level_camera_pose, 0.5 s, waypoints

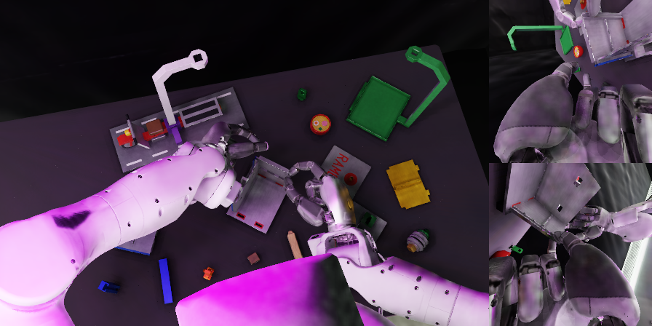R 91 965 273, -79 33 51, -56 -6 -83, 5, tips -43 -88 194, -42 -98 194, -28 -77 98, -6 -78 91, 12 -85 82. L 33 941 335, 80 58 11, -55 66 52, 23, tips -45 81 195, -45 111 194, -26 79 99, -6 81 93, 13 87 83. Camera 1059, 0 96 30, 100 0 0
R523741318421533551444494417005t500500500i500500500m500500500r500500500l500500500 L508735334580558511445566552023t500500500i500500500m500500500r500500500l500500500

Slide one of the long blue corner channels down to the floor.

R522741317422532554443499418000 L508735334580558511445565552026
